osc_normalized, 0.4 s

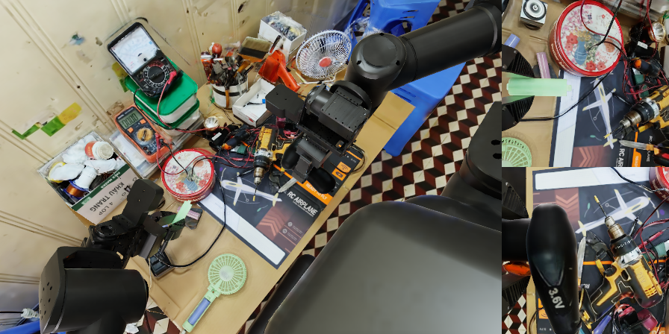R 216 -266 221, -1 1 -100, -7 -100 -1, 59. L 400 9 147, 0 -52 -86, -100 -6 4, 20. Camera 160 28 856, 24 -31 -92, -80 -60 0

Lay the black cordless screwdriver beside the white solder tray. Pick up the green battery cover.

[-0.045, -0.335, 0.000, -0.003, -0.004, 0.022, 0.20, -0.090, -0.315, 0.011, -0.145, -0.013, -0.108, 0.97]
